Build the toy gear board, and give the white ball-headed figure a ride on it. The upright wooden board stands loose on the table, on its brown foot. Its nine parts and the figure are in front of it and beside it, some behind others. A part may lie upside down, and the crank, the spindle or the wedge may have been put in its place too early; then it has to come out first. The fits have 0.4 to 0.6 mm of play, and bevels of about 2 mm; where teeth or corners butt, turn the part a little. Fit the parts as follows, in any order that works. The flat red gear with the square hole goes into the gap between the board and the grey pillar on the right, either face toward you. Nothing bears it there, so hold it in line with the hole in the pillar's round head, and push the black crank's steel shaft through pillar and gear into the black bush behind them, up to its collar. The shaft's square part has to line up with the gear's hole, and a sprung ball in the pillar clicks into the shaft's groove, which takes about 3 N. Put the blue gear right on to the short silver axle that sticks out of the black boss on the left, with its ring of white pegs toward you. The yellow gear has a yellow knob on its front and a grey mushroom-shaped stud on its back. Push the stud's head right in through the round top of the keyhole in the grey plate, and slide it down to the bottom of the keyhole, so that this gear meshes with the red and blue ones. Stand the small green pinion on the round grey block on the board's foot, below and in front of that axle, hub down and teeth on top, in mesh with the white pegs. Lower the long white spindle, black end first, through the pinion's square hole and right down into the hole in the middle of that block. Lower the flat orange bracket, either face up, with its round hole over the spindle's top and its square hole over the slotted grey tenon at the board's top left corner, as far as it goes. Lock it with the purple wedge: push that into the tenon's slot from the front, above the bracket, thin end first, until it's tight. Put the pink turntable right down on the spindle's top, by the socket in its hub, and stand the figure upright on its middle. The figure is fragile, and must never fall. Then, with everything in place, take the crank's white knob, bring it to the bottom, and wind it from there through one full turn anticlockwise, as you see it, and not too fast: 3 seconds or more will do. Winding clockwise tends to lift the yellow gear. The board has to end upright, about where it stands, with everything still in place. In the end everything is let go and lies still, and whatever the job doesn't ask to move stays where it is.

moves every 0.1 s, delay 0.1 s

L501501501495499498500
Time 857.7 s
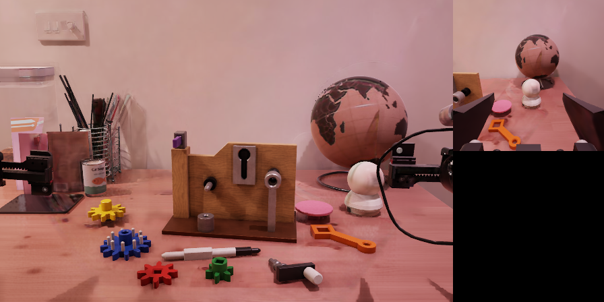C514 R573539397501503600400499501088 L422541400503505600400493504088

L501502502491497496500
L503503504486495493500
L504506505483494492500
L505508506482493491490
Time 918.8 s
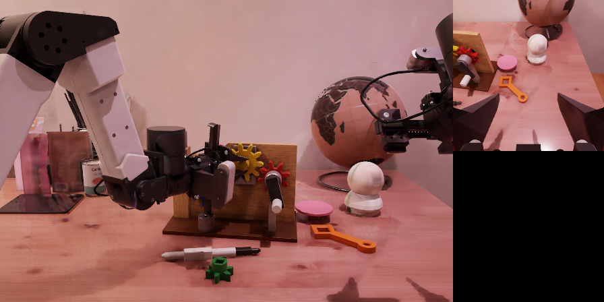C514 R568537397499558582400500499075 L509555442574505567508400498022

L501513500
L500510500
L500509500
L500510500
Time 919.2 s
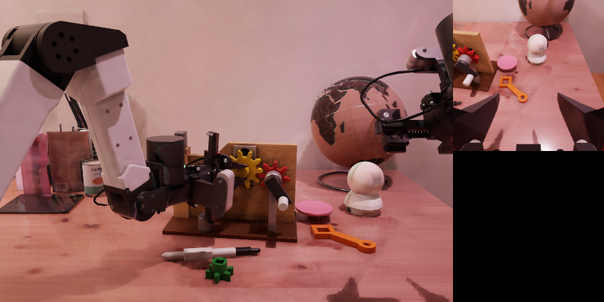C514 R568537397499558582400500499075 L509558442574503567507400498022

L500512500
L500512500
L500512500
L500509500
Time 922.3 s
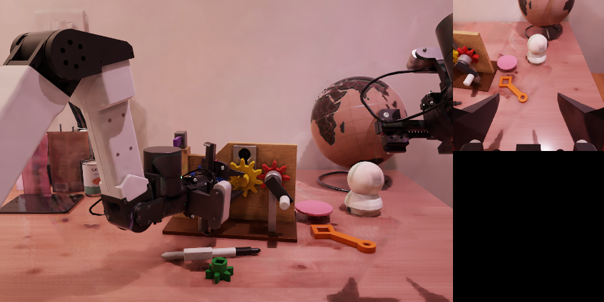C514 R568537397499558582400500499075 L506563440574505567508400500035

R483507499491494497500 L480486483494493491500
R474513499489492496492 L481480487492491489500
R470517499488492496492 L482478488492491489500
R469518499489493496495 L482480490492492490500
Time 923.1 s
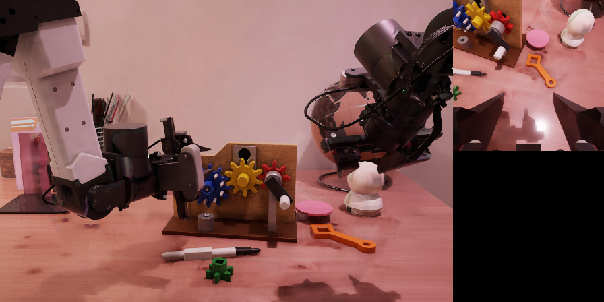C514 R547547397489576564403505478063 L491548430562502579484402514035

R480511500494497498495 L488492493493495494500
R473513501493495497495 L484489491492494493500
R466518500492494497500 L481484490492492491500
R478512500495496498500 L487491494494495494500
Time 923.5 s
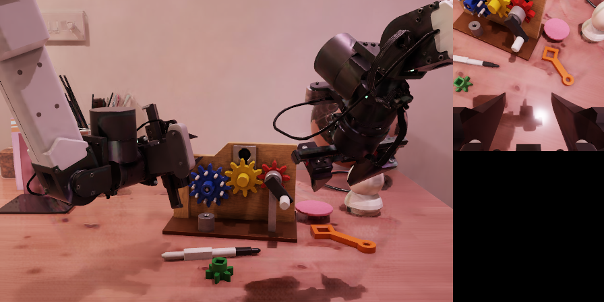C514 R537552397488582556405506470059 L486541427556503583474405520035

R478511500495496499495 L487494493493495494500
R472513500493495498495 L484491491492494493500
R465518499491494497500 L480486490491492491500
R478513499494496498500 L487494493493495494500
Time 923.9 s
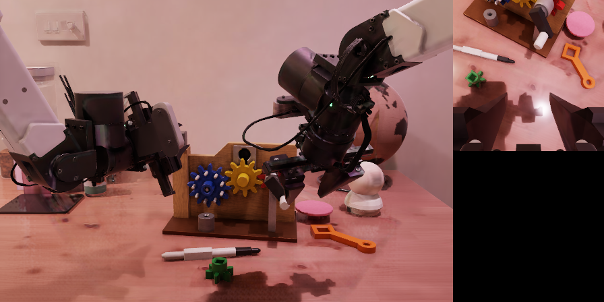C514 R527557397487587548407506463054 L480536424550504587464410524035

R479513499494496498494 L487497493493495495500
R473516499492494497494 L484495491492494494500
R466520498490493496500 L480488490492492491500
R479514497493495497500 L487495493493494494500
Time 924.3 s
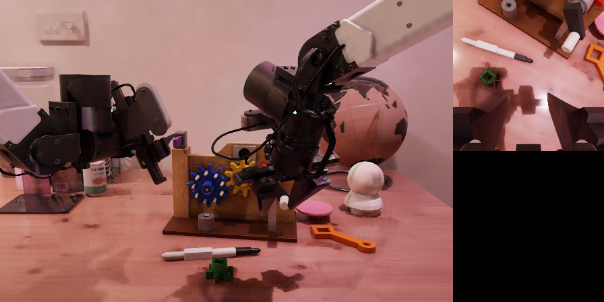C514 R516563398486591539410505456048 L474531421543506590454415528035

R480515497494495497500 L487499493493495495500
R475518498492494497500 L484496491492494493500
R468523497490492496500 L480491489492493491500
R481516497493495497500 L486497494494494494500
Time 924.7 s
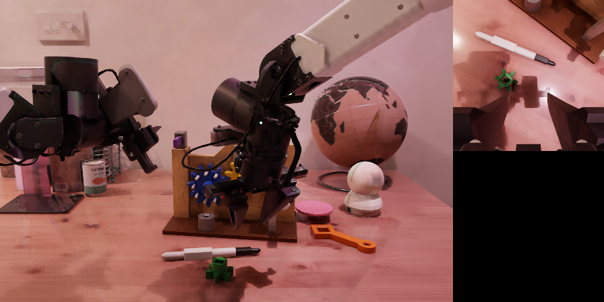C514 R506569398486595529413502450048 L468528418537510592445422531035

R484519497492494496500 L486497493493494494500
R481525498490492495500 L482494491492493491500
R480528497489491495500 L480492490492492490500
R490517496493494496500 L477495489491491489500
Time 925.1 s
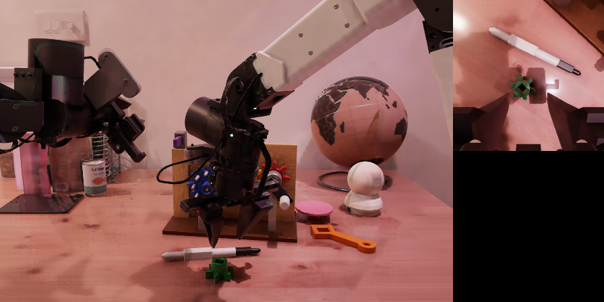C514 R498576398487598518418500443048 L462526415531515594436431532035

R498507496497497498500 L472496487489489488500
R502503497 L470497485488488486500
R502503497 L470501484487488486500
R502503498 L470505484487488486500
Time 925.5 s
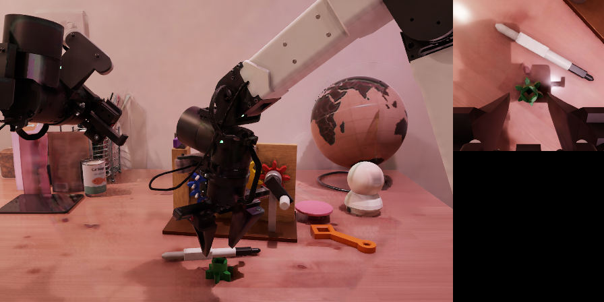C514 R496578398488598514420498441048 L451524411521523595422446531035

R502503498 L470506485488488486500
R502503498 L472509485488488486500
R502502498 L473511485488488485500
R501501499 L475513485488488485500
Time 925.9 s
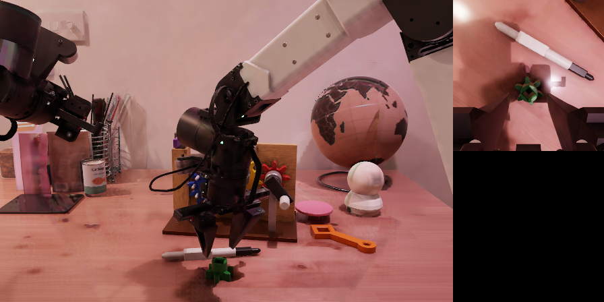C514 R496579398488598513420499440048 L440527406510535593410464523035

L479513486489490486500
L487509490493494490500
L491508492494495492500
L491507494495495492500
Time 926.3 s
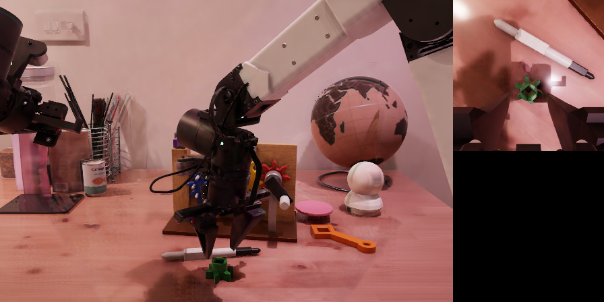C514 R496579397489599513420499440048 L432532402504546589403480515035

L491507494495495492500
L493505494496496493500
L497502496498498496500
L497501497498497495500
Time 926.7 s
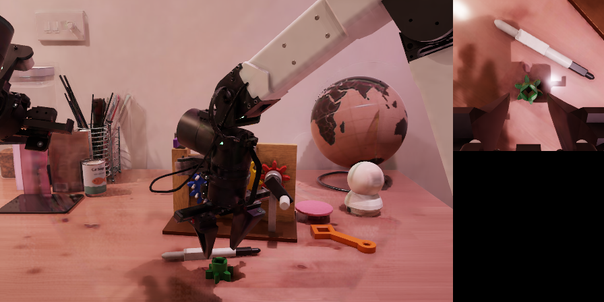C514 R496579397489599513420499440048 L428535400502552586401489509035

L497502497497496494500
L496503496496495493500
L496504497495495493500
L497502498496497495500
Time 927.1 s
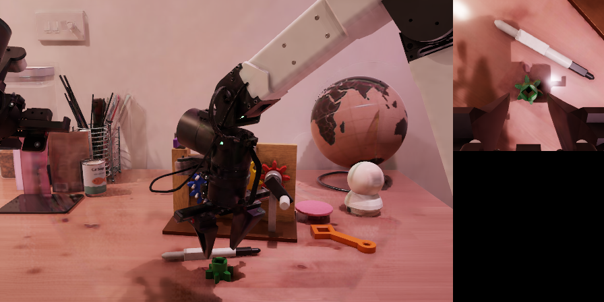C514 R496579397489599513420499440048 L427537399500555583400496503035

L500500498498499497500
L501498499
L501498499
L501497500
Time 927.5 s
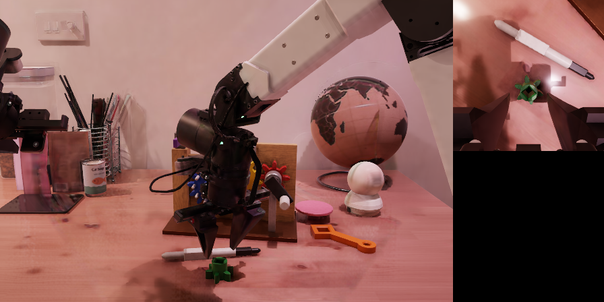C514 R496579397489599513420499440048 L426538398500558581400499501035

L501497500
L501498500
hold
hold
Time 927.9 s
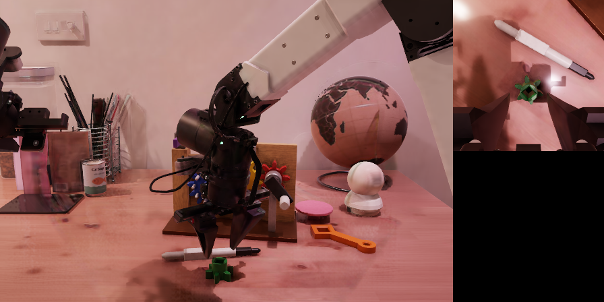C514 R496579397489599513420499440048 L426537399500558582400500501035

R500506499
R500510500
R500511500500500499500
R500509501
R500505501
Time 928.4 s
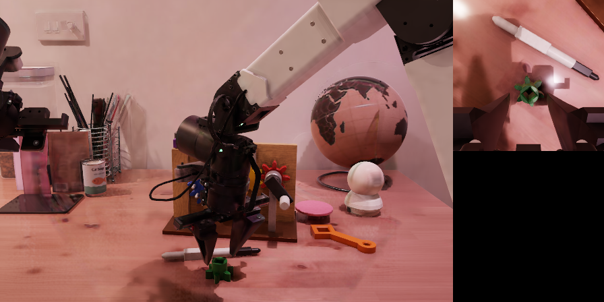C514 R496582397489599512420499440048 L426537398501558582400500501035

R500506501
R500507501
R500509501
R500507501
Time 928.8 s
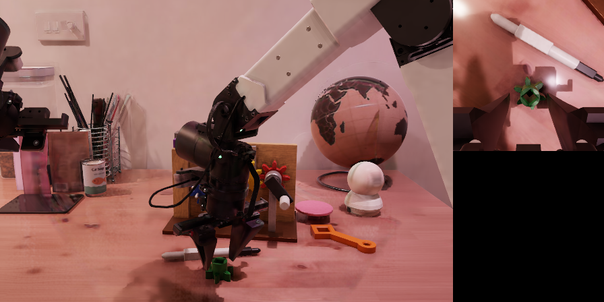C514 R496584397489599512420499440048 L426537398501558582400500501035

R501503501
hold
R501501501501500500460
R501501501501500500460
